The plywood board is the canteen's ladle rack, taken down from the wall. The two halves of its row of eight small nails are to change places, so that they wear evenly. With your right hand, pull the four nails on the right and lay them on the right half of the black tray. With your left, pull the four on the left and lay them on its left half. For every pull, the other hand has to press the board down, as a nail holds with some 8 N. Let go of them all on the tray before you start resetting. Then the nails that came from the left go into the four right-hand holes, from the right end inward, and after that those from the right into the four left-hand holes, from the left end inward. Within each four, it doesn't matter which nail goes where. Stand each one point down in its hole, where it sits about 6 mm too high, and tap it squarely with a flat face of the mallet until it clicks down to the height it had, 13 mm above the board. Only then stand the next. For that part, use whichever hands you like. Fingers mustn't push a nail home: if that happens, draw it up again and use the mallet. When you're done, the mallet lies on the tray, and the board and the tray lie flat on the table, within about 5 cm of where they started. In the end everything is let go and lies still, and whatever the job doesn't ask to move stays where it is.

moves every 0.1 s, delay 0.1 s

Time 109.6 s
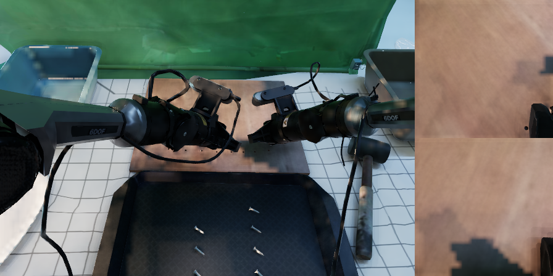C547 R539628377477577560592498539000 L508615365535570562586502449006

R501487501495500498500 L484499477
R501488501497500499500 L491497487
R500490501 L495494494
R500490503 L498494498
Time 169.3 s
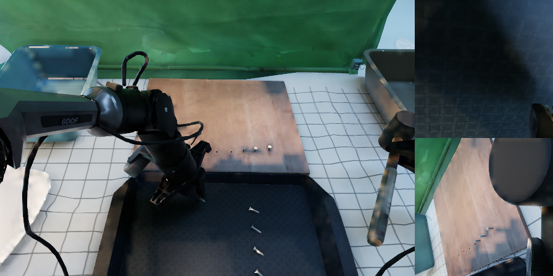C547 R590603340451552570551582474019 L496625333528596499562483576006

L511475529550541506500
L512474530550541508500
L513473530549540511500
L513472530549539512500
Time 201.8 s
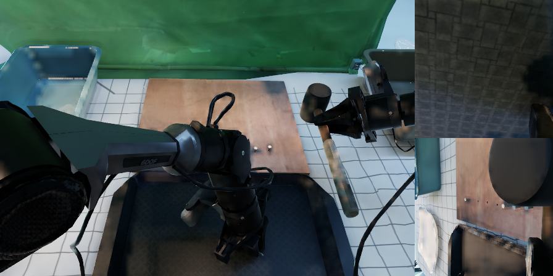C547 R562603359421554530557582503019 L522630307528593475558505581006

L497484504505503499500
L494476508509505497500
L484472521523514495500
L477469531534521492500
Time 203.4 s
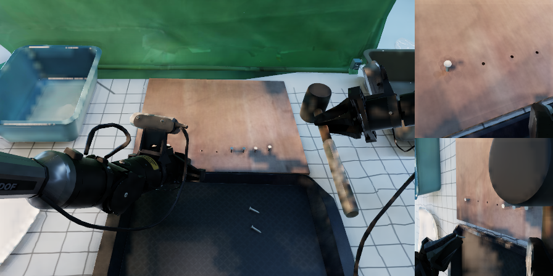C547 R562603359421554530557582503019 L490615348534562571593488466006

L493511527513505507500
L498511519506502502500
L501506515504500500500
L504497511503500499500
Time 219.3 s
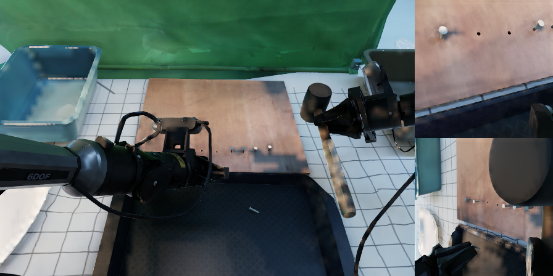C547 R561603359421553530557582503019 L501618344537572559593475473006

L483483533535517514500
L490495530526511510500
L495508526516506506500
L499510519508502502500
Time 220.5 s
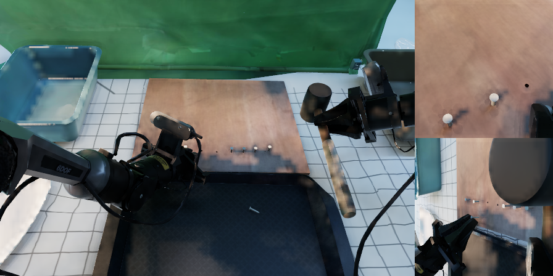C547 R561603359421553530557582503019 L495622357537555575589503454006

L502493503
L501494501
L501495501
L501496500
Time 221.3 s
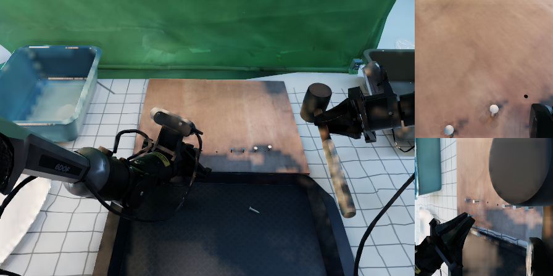C547 R561603359421553530557582503019 L495620358538553576589503454006

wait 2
L501502503
L502503506
L505506512
L507512516
L507518515
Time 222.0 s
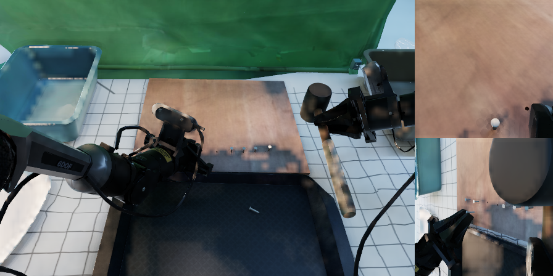C547 R561603359421553530557582503019 L496619361539551577589503454006

L505521512497499501500
L502520506497499501500
L501518503497499501500
L500514501
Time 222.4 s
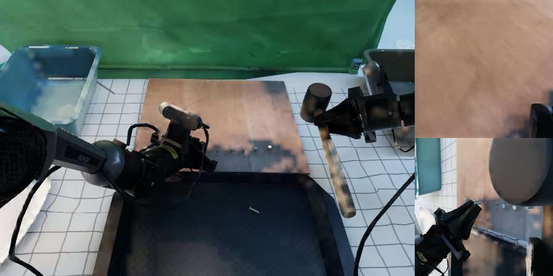C547 R561603359421553530557582503019 L498623365538551577588503454006

L500511501
L500508501
L500507500
L499507500
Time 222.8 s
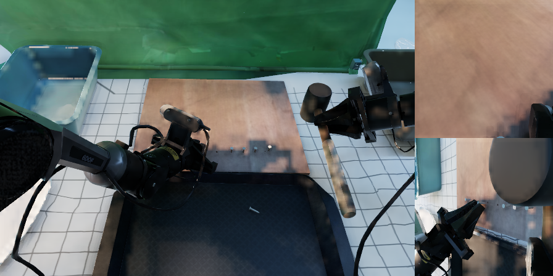C547 R561603359421553530557582503019 L498624365538552576588503453006

L499507500
L499506500
L499505500
L499505499
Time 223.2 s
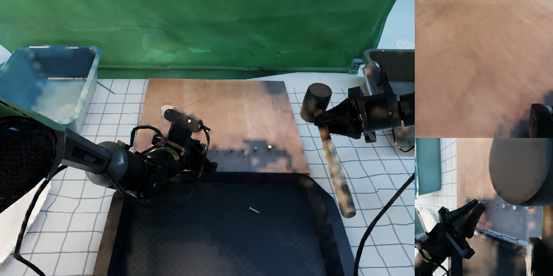C547 R561603359421553530557582503019 L499625365538552577588503453006

L499504499
L498503499
L498502499
L499502499
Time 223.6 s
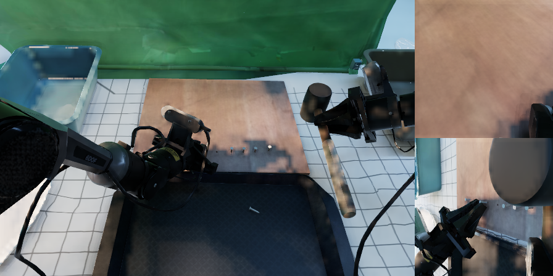C547 R561603359421553530557582503019 L499625365538552576589503454006

L499502499
L499502499
L499502499
L499502499
L499502499
L499501499
hold
L499501499
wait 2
L500501499500500500514
L500501499500500500509
hold
L501497502
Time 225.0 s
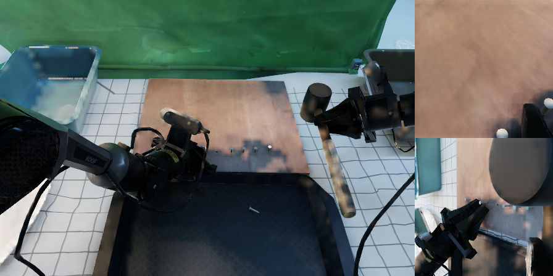C547 R561603359421553530557582503019 L498626364537554576589503454016

L502496502
L502496502
L502496502
L501493500
L499490498
L495480491
L491470484
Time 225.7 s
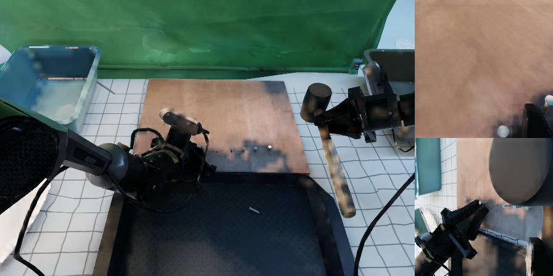C547 R561603359421553530557582503019 L497626364537554576589503454016

L491470483
L491476484
L495486490
L498492494
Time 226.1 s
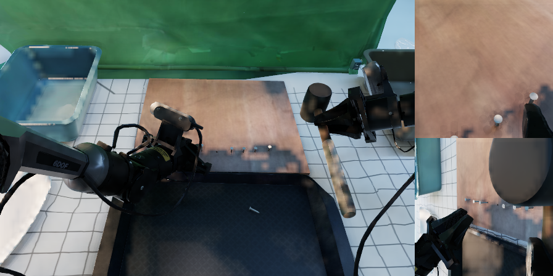C547 R561603359421553530557582503019 L495618359538552577589503454016

L499496497
L500497498
L500497498
L500496498
L500497498
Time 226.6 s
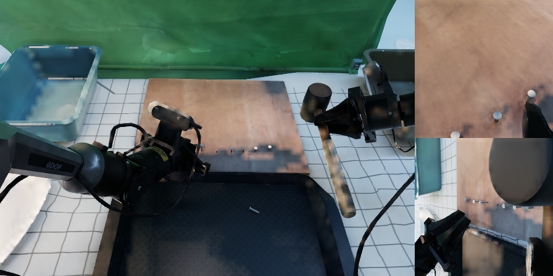C547 R561603359421553530557582503019 L494617359538552576589503454016

L500498499
hold
hold
hold
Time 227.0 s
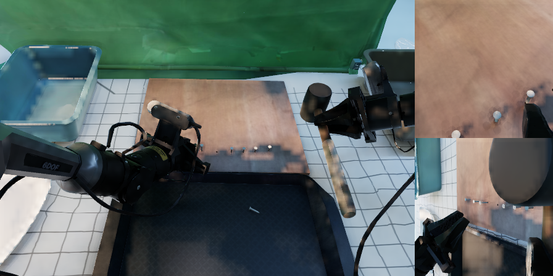C547 R561603359421553530557582503019 L494616358538552576589503454016

L500499498495497497500
L499499495491494494500
R489499498499498500490 L498497491480485487500
R478499496499495500490 L497495487471477480500
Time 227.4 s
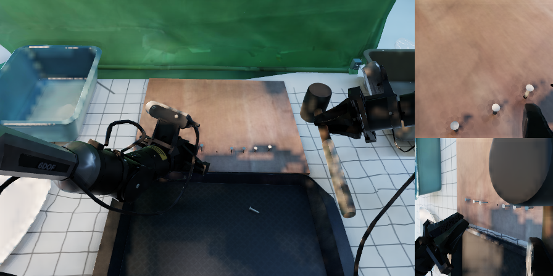C547 R561603359421553530557582503019 L494617357536556574591497458016

R452498492498490500490 L497494485464469475500
R429497488498485499490 L496494483461465474500
R413496487498482499490 L496494481459462474500
R408496487499481499490 L496494480458460475500
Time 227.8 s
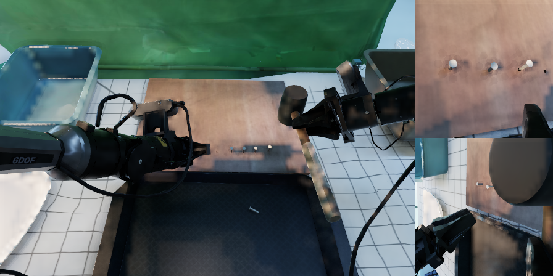C547 R546602356418553519556583508019 L492615352530574560593465497016

R410499487499483499490 L494494481457457477500
R413503488500484498490 L493494481457458480500
R432504492500489498490 L493493481455456482500
R450504496501493499490 L495493480454456483500
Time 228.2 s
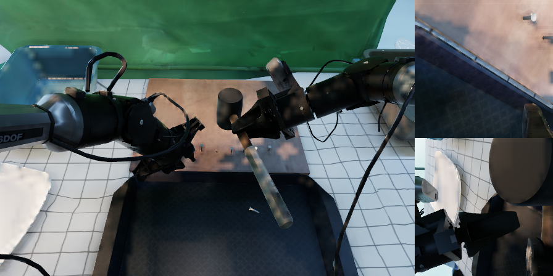C547 R520600352415553503552583518019 L490614346528588539575455549016

R474504500501497499490 L495495479454457487500
R490504505 L496500478453459490500
R497553508 L497501482461468493500
R498602509 L498501486470476496500
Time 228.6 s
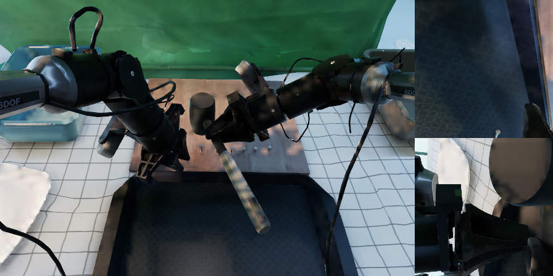C547 R507601349415553496551583523019 L488610340531595509533480592016

R499543506 L499502492482487498500
R501461500500502497490 L500503496490494499500
R511435501499504498490 L501504499495497499500
R521453503500504499490 L501504500497498499500
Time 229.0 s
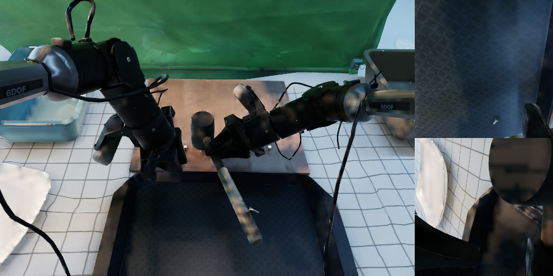C547 R508610350416554497552583522019 L488610336535594493514502599016

R547485508500508499490 L512507498497502500500
R570505513498513497490 L522510495497505500500
R587509515499516497490 L546515488497512500500
R592506517501518498490 L565520481498518500500
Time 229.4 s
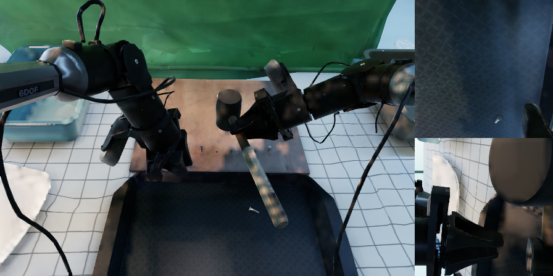C547 R523602353416554506554583515019 L492611336535593491517503599016

R590503515503517499490 L577523478499521499500
R587503514503517499490 L580524476499521499500
R567502510503513500490 L564520482500516499500
R548501506503509500490 L547515486500511499500
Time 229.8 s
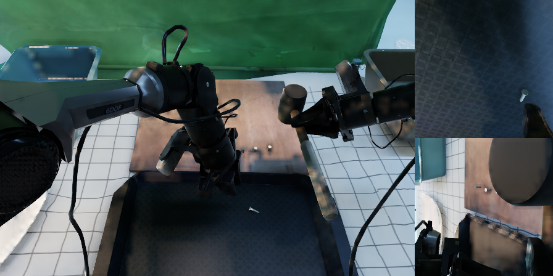C547 R553603358420554525557582505019 L515618330532593483539504592016

R524500502502504500490 L524509492500505499500
R507499499 L511505496
L504503499
R497499498 L503502500
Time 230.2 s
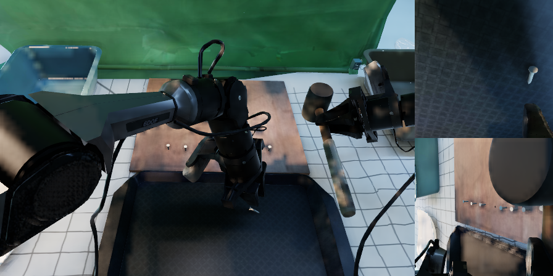C547 R562603360422554531557582503019 L523621328531593481545503589016

R498499499 L503502500
R498499499 L503502500
R498499499 L503502500
L502501500
hold
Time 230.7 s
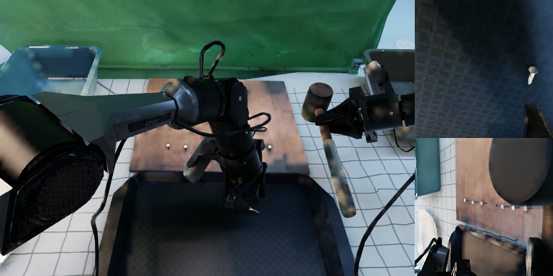C547 R562603359421554530557582503019 L524622328532593481545503589016

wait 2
L500504500
L500507500
L498515501499499501500
L497522501500498501500
L495524501
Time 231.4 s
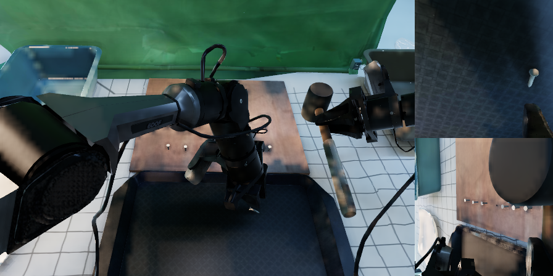C547 R562603359421554530557582503019 L524624328532593481544504590016

L495523501
L496516501
L496511501
L496506501
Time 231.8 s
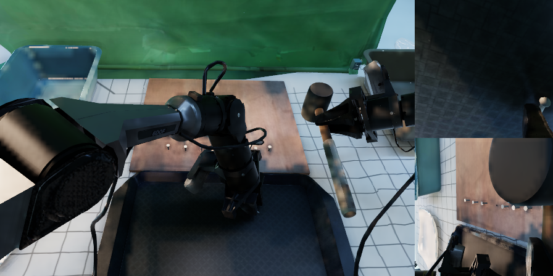C547 R562603359421554530557582503019 L524630328532593481543504590016

L496504501
L496503501
L496503501
L496504501
L497503501
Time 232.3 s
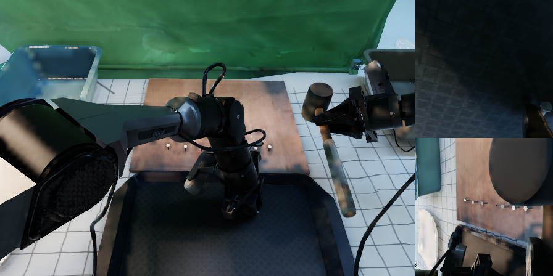C547 R562603359421554530557582503019 L524630328532593481543504590016

L498502500
L498502500
L498502500
L498502500
L498502500
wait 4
L499501500500500500495
L499501500499500500495
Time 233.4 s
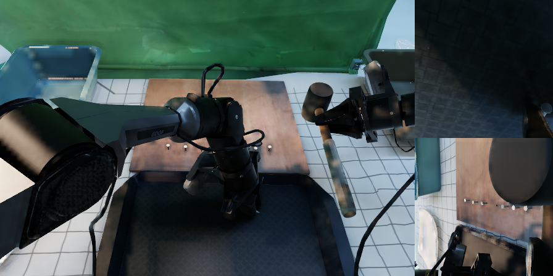C547 R562603359421554530557582503019 L524630328532593481543504590015

L500501500500500500495
L500501501500500500495
L500501501500500500495
L500501501500500500495
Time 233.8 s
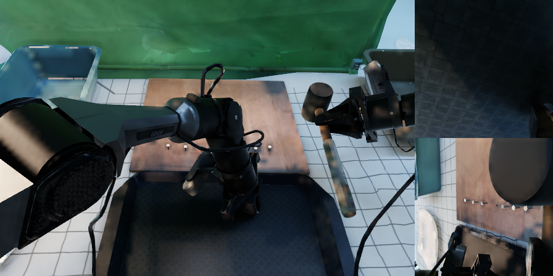C547 R562603359421554530557582503019 L523630327532593480543504590006

L500501501500500500495
L500501501500499500495
L500496501500499500506
L500491501
L498483504505503499500
L497474506510507498500
L491471513525518497500
L489469519537527495500
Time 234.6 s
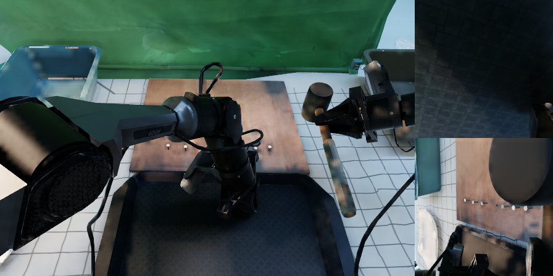C547 R562603359421554530557582503019 L521629328531594484547500588006

L487471524546535496500
L488472525551540498500
L488473525552542503500
L489472526553543506500
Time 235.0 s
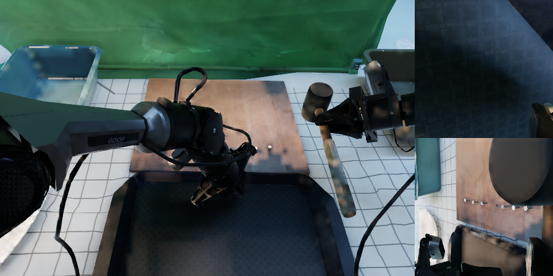C547 R562603359421554530557582503019 L514625335532594515575466557006

L489470527553542509500
L489470527553541511500
L488469527553538514500
L487468528553536516500
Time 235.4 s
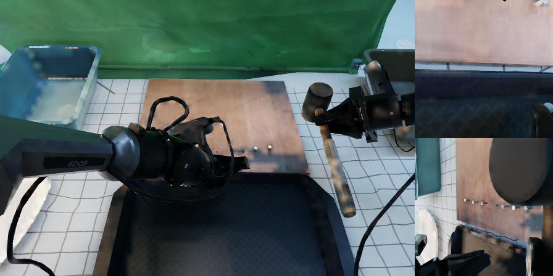C547 R562603359421554530557582503019 L509621343536581547592462494006

L489472528548530516500
L491477528543524515500
L497490527530515510500
L500504525519508505500
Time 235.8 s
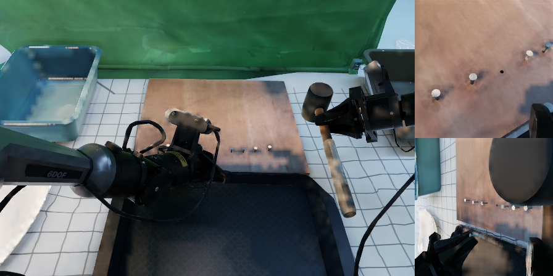C547 R562603359421554530557582503019 L503617351542560568587494452006

L502508519509502501500
L504505515505500499500
L506495511504500498500
L507489509504500497500
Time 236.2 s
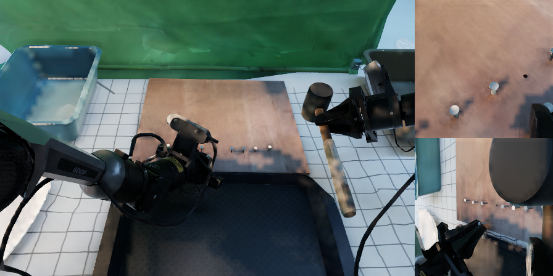C547 R562603359421554530557582503019 L502624355542557571585503448006

L506486507504500497500
L506486507503500497500
L506486506503500497500
L506486506503500497500
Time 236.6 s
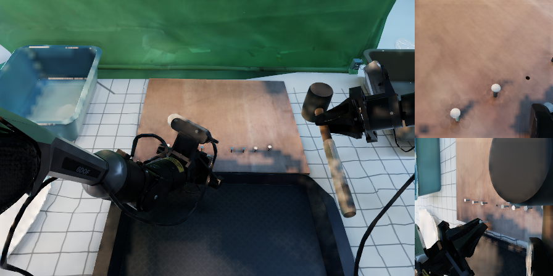C547 R562603359421554530557582503019 L502624356542556572585503448006

L505489504502500498500
L503491503
L503493501
L502495500
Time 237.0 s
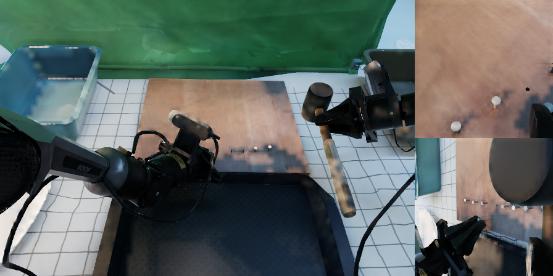C547 R562603359421554530557582503019 L503622357542554573585503448006

L501496500
L501498499
hold
hold
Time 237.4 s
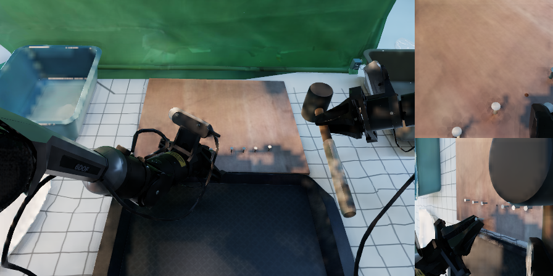C547 R562603359421554530557582503019 L503621358543553573585503448006

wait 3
L501502503
L502503506
L506506512
L507511516500499500500
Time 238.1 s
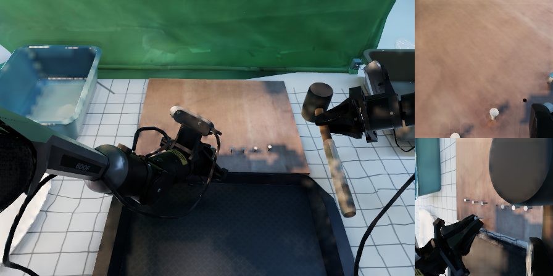C547 R562603359421554530557582503019 L505620359543552574585503448006

L506517514
L503520511
L501518507
L500515505
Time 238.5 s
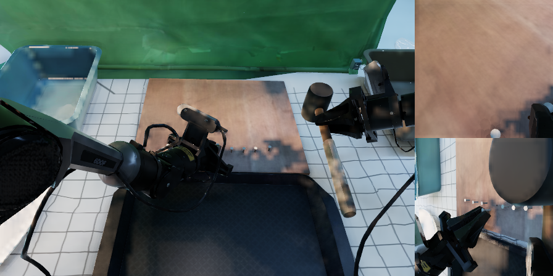C547 R562603359421554530557582503019 L507622362543552574585502448006

L499511504
L499508504
L498506504
L498505503
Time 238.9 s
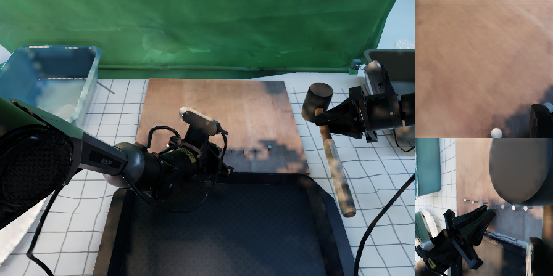C547 R562603359421554530557582503019 L508625363543553573585503448006

L498505503
L497505503
L497505503
L497505502
L498505500
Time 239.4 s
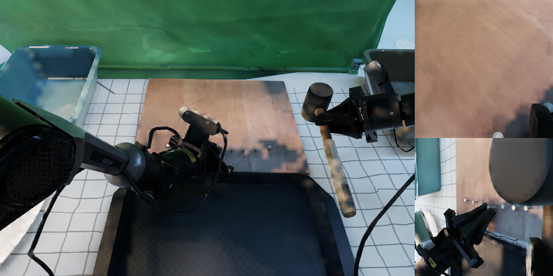C547 R562603359421554530557582503019 L508625364543552574585502448006

L498505499
L499504499
L499503498
L500503498
